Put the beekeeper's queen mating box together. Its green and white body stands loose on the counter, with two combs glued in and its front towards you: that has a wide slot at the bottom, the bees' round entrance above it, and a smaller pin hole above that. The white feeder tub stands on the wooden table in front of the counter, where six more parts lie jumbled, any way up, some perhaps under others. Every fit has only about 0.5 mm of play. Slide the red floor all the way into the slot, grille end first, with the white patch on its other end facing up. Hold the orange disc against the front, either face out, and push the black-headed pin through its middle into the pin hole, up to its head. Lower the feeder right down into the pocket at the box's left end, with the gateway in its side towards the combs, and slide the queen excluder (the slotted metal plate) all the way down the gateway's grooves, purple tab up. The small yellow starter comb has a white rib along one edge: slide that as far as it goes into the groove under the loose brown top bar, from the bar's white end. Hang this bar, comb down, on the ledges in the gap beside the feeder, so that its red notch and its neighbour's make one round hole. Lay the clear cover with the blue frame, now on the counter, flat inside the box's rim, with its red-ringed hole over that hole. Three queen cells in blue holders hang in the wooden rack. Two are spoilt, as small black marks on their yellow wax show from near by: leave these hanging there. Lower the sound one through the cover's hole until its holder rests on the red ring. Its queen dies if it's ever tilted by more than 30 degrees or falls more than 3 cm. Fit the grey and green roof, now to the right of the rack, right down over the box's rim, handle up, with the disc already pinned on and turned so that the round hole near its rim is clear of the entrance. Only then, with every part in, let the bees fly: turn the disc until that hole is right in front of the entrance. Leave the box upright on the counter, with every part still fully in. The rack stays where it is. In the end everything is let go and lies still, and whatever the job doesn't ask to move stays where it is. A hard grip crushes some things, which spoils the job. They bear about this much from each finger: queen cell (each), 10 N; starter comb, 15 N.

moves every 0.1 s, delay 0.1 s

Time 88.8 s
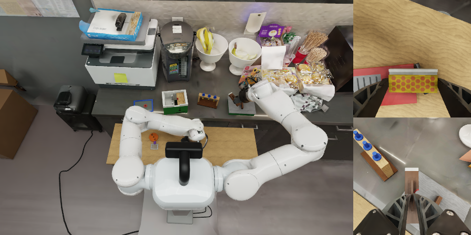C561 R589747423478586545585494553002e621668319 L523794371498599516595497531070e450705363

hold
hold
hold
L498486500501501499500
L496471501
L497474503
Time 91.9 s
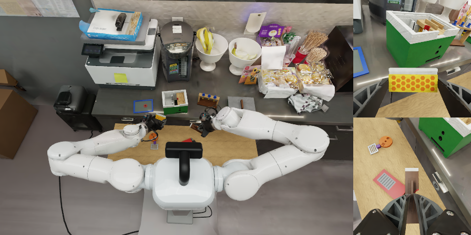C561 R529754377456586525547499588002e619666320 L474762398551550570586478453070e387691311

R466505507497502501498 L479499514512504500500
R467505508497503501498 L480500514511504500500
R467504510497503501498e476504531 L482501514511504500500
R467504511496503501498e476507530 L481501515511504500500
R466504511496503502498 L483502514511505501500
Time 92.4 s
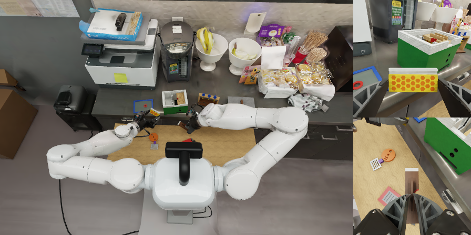C561 R511756381455587522551505586002e606663337 L465761405558533574581488442070e387692309

R467504513497504502498 L484502515512504502500
R468504515497505502498 L486503514511504501500
R468504515497504502498 L487503514511505501500
R469504516497505502498 L486504515511505502500
R469504518497506502498e476514518 L487505515511504503500
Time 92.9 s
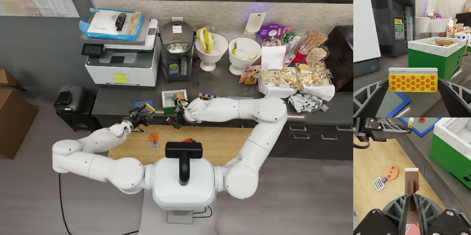C561 R494757388453586520557513581002e592664349 L457760413564517575576502435070e388693315

R472504517497505502498e479516516 L489504513511504503500
R482503510498503502498 L494504508506503501500
R486502509498503501498 L500504503503502501500
R486502509498503501498 L504501500503501501500
R486502508499503501498 L504501499503501500500e500507498
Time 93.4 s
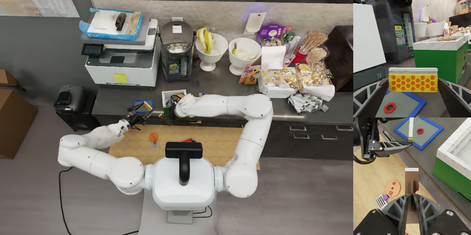C561 R482758395452585519563518576002e582669356 L454762417568508573572514432070e391696321

R490503507499503501498 L503501498e500507497
R491503505 L500502499501500500500
R493502504499501500498 L500500500502500501500
R494502503498501500498 L500500500
R495502504499502500498 L501500500
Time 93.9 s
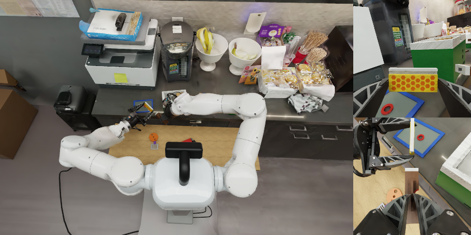C561 R477759398451585519565520574002e578670358 L455762416568507573571516432070e391698321

R494502504 L502500500502501500500
R494502503499501501498
R497502502 Le499505497
R500502500 Le499504496
hold
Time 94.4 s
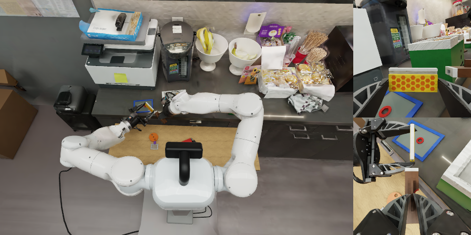C561 R475759399451585520566521572002e576671359 L456762416569506572571517431070e391699322

hold
hold
hold
hold
hold
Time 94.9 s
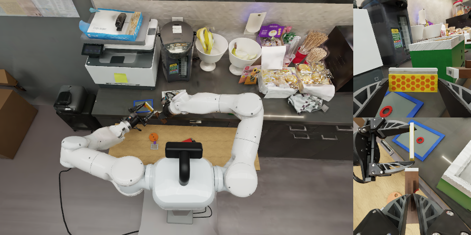C561 R475759399451585520566521572002e576671359 L456762416569505572571517431070e391699321

hold
L502502497
L503503495499499500500
L504503494498499500500
L505504493
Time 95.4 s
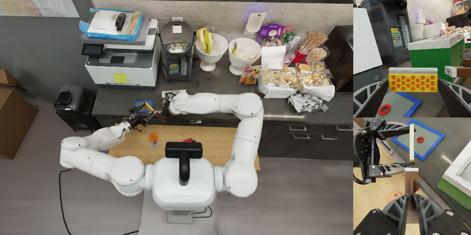C561 R475759399451585519566521572002e576671359 L456763415568506573571517432070e391699321

L504503495498500501500
L503502497
L502499498
L502499498
L502500499
